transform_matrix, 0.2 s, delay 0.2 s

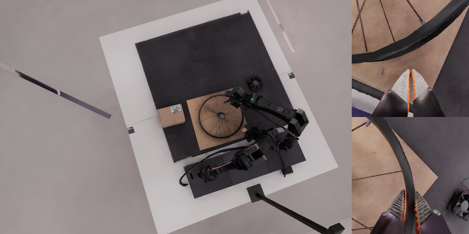R 412 -66 105, 40 1 -92, 60 -75 26, 14. L 179 -80 36, 51 17 -84, 36 -93 3, 5. Camera 196 416 1303, 18 -6 -98, -33 -94 0
right matrix: 0.689 0.604 0.401 0.412 0.657 -0.754 0.006 -0.066 0.306 0.259 -0.916 0.105; gripper: 0.014
left matrix: 0.783 0.358 0.508 0.179 0.318 -0.933 0.167 -0.080 0.534 0.031 -0.845 0.036; gripper: 0.005

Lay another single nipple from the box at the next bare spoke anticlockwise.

right matrix: 0.688 0.606 0.401 0.413 0.657 -0.754 0.012 -0.064 0.309 0.255 -0.916 0.106; gripper: 0.009
left matrix: 0.789 0.374 0.488 0.182 0.305 -0.927 0.218 -0.071 0.534 -0.023 -0.845 0.015; gripper: 0.000
